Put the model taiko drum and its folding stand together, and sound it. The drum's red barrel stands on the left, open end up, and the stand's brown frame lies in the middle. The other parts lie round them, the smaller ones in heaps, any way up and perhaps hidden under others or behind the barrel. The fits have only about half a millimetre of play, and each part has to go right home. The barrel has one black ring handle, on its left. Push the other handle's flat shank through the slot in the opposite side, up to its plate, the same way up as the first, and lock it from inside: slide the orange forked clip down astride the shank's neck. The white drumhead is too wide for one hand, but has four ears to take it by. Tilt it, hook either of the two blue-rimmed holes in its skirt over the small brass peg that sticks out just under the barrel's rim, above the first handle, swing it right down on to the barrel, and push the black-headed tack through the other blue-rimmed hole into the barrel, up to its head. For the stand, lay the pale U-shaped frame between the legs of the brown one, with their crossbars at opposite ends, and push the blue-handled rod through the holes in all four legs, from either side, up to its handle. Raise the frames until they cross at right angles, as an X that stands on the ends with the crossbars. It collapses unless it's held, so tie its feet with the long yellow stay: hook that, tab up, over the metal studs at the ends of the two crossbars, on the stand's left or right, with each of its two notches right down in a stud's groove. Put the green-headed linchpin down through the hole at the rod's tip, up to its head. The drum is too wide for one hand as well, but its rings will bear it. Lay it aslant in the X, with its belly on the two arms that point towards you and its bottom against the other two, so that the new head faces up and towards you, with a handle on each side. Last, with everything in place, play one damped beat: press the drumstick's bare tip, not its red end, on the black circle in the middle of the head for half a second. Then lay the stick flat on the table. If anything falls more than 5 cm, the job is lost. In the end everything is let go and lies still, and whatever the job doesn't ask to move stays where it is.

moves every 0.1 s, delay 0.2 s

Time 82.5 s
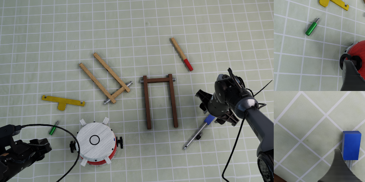C569 R560759329500600501575501433036 L436724303524581554590461519025

hold
R500506500
R500511500
R500514501
R500515500
R500514500
R500512500
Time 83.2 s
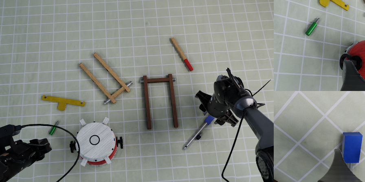C569 R560762328500600499574499433036 L436724303524581554590461519025

R500511500
R500511500
R500510500
R499508500
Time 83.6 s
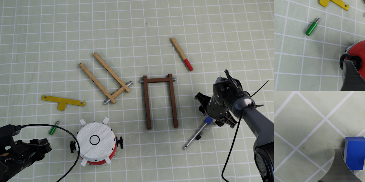C569 R560765328500600499574499433036 L436724303524581554590461519025

R499505500
R499503500
R499503500
R499503499
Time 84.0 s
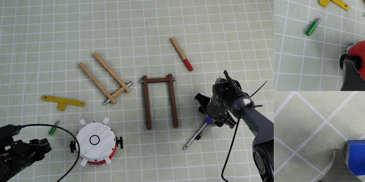C569 R560767328500600499574500433036 L436724303524581554590461519025

R499502499
hold
hold
hold
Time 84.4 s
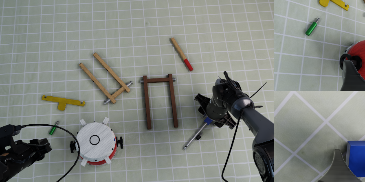C569 R561767328500600500574500433036 L436724303524581554590461519025

R500500500501500500464
R500500500500500500464
R501500500500500500479
R501500499500500500482
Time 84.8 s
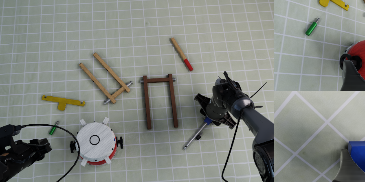C569 R560767329500600500574501433021 L436724303524581554590461519025

R500500499500500500482
R500500499500500500482
R501482499
R502464499499501500490
R501467500
R501476502
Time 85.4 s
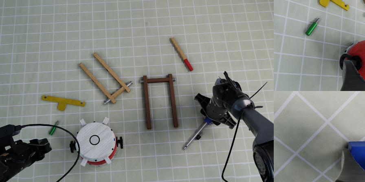C569 R560766328500600500574501433019 L436724303524581554590461519025

R501488502
R501492503
R501493503
R501493504
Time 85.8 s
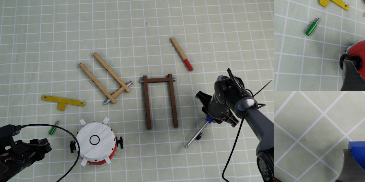C569 R560760328500600499575500433019 L436724303524581554590461519025

R501494503
R501496502
R500498501
hold
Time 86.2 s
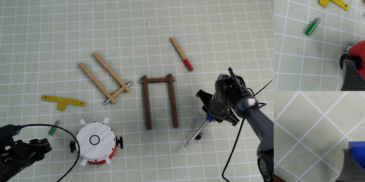C569 R560759328499600500574500433019 L436724303524581554590461519025

hold
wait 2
R511501497500514500490
R522501493500528500490
R531502490500539500490
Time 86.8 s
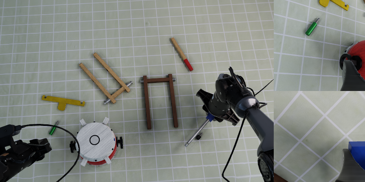C569 R561759329499600500573501432019 L436724303524581554590461519025

R534504489500543501490
R533505489500543501490
R533505490501544501490
R531506491501544501490
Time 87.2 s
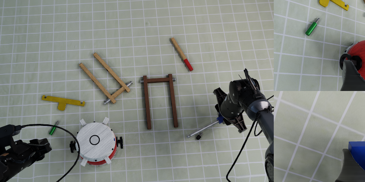C569 R570758325500600499541499409019 L436724303524581554590461519025

R530507492501544501490
R522510494501533500490
R515513495501522500490
R507516498501510500490
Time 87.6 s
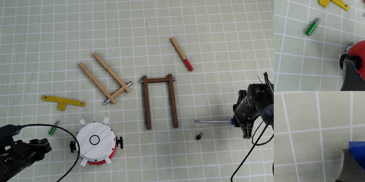C569 R579759323500600499494499400019 L436724303524581554590461519025

R504518499500504500490
R502519499
R501521498
R500517497
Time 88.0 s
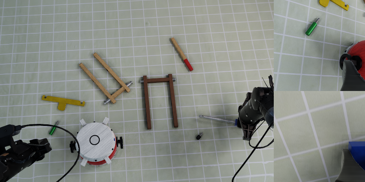C569 R581762323500600501481501402019 L436724303524581554590461519025

R500512498
R500508498
R500507498
R500507498
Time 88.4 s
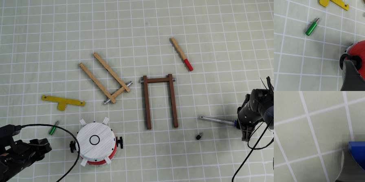C569 R582765323501600501481501402019 L436724303524581554590461519025

R500507498
R500506498
R500504498
R500502499
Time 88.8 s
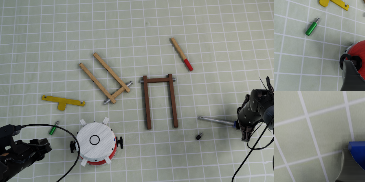C569 R582766323500600500481500402019 L436724303524581554590461519025

hold
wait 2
R500500500500500500514
R500500500500500500514
R500500500500500500512
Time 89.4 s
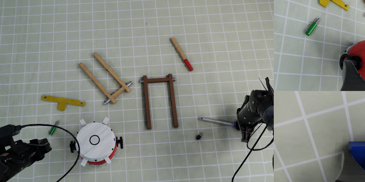C569 R582767322500600500481500402020 L436724303524581554590461519025

hold
hold
hold
hold
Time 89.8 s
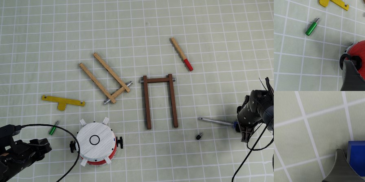C569 R582767322500600500481500402032 L436724303524581554590461519025

R500487500
R501474500
R492467498501493498500
R482465495501485497500
R466474490502472495500
R456482487502461493500
R450488485503455491500
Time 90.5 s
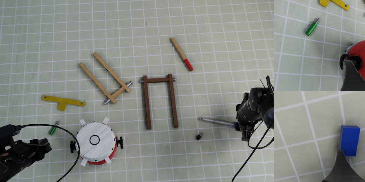C569 R578759321501600501488501401032 L436724303524581554590461519025

R449491482502453490500
R450492481502453490500
R450491482503453490500
R460502486503460492500
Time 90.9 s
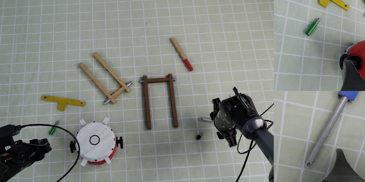C569 R562756316507600506535503406032 L436724303524581554590461519025

R470514491502468493500
R485513497502480495500
R493508501502489497500
R498502502501494498500
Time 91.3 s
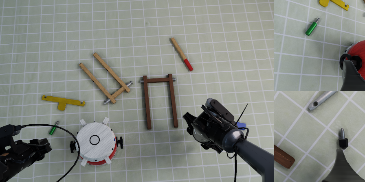C569 R550758311511599511569501428032 L436724303524581554590461519025

R500499502501496499500
R500499502501497499500
R500499502501497499500
hold
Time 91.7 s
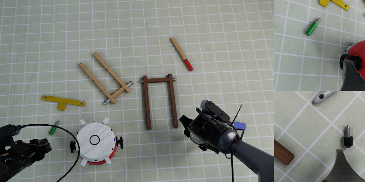C569 R549759311511599512573500431032 L436724303524581554590461519025

hold
hold
hold
R500506501
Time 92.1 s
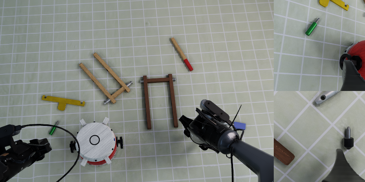C569 R549759311512598513574500433032 L436724303524581554590461519025

R500511502
R501514502
R502513501500500500500
R502511501
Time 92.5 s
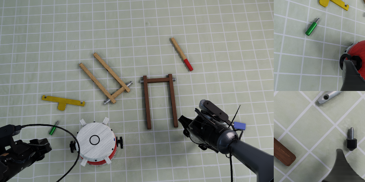C569 R549761312511598513575500434032 L436724303524581554590461519025

R501510501
R502510501
R502510501
R502509500
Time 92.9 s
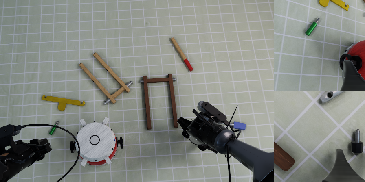C569 R548765312511598514576501435032 L436724303524581554590461519025

R503506500
R503503500
R503502500
R503501500
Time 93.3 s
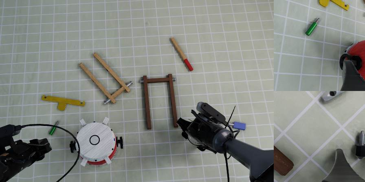C569 R548767313511598514577501436032 L436724303524581554590461519025

R503501500
R502501499
hold
hold
hold
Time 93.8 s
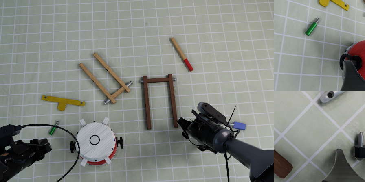C569 R549767313511598514575501434032 L436724303524581554590461519025

hold
R500500500500499500468
R500500500500499500468
R500500500500499500482
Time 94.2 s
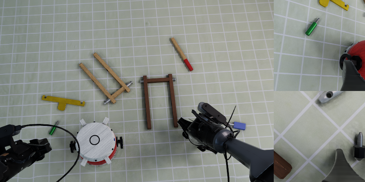C569 R549767312511598514575501434025 L436724303524581554590461519025

R500500500500500500490
R500500500500500500490
R500500500500500500490
R500491500
R500482500
R499474501
R498468501
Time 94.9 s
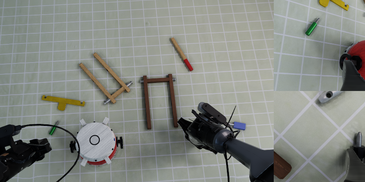C569 R549766312512598514575500434011 L436724303524581554590461519025

R498475501
R498485500
R498491499
R498493500
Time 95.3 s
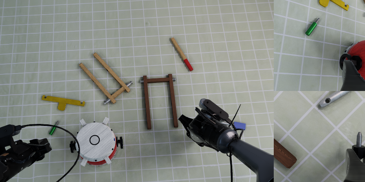C569 R549760313512598514576500435011 L436724303524581554590461519025

R498493500
R497493500
R498494500
R498497500
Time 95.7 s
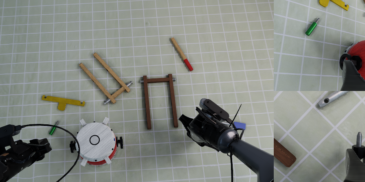C569 R549759313512598514575500434011 L436724303524581554590461519025

hold
hold
hold
R490497499501485497490 L504504501499513505507
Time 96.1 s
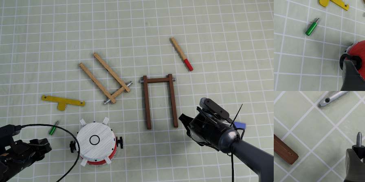C569 R549758313511598514575501434011 L436724303524581554590461519025

R481493499502470493490 L508509501499526510507
R474491498503458490490 L511511502500537515511
R472490499504454488490 L512512502501541516507
R472491500505453487490 L511512502502543516510
R472491500505454486490 L511512502503543515507
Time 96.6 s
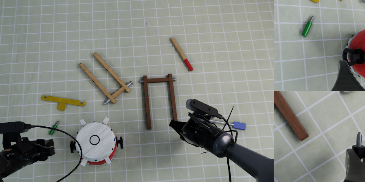C569 R542755312511597520594496466011 L440727303529584545596473489038

R472492500506454485490 L510512502503543514510
R471492500506454484490 L511511502504543513507
R470493500506454482490 L511511502504544512508
R469492500507455482490 L511512502504544512505
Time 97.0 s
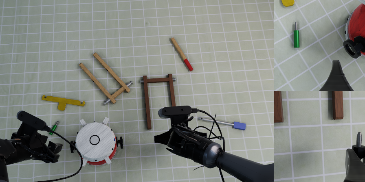C569 R534752312511595531599486510011 L443731303534588533586485451049

R469492500507455481490 L511512502504544511500
R468492500508456480490 L510512502504544510500
R467491500509456479490 L510512502505544509500
R466491500510457478490 L510512502505545508500
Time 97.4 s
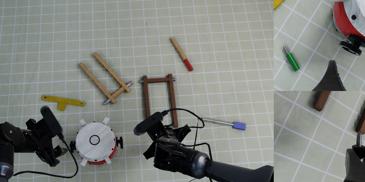C569 R523748313508590542578468554011 L447736304536591520554497416055

R465490500511457477490 L507508501503531505500
R464490500512458477490 L503503500501517503500
R463490499513459476490 L501500499500506502500
R462490499514459475490 L500499499500503501500
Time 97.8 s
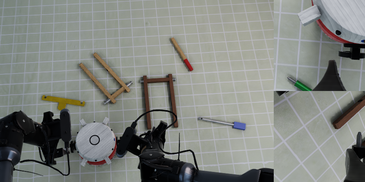C569 R510743313504583556530446579011 L450740304535593509514504401055

R462492499513465477490
R463495499511471480490
R475499500507483487490
R487501501504491493490
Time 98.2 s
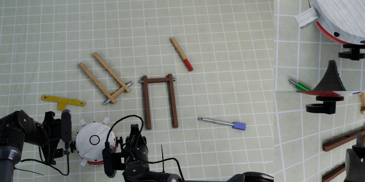C569 R498740312498576565488435575011 L450740304535593508513504401055

R496502501503497497490
R498502501502498498490
R498502501
R498502501
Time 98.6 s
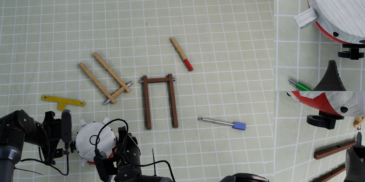C569 R493739312497574568475434571011 L450739304535593508512504401055

R498502500
hold
hold
hold
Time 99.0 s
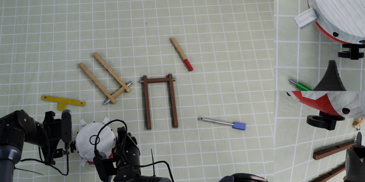C569 R493740312497573568473433570011 L450739304535593508512504401055

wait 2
R499500500 L503506500
R498501500 L506510500
R497501500 L507513500
R497501500 L506513499
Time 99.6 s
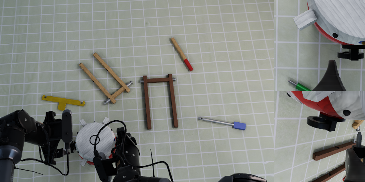C569 R493740312497573569473433569011 L450740304535594507511504401055

R498501500 L505511499499499500500
R498501500 L506509500
R497501500 L508508500
R497501499500501501490 L509508500
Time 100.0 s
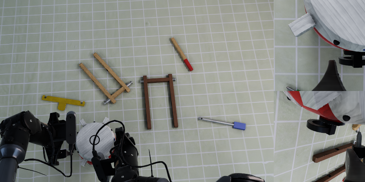C569 R492740312496573569473433569011 L452743304534594507509504401055

R497501499 L508507500500497499500
R498500499 L506505500500497499500
L503504499500497499500
L502503499499497499500
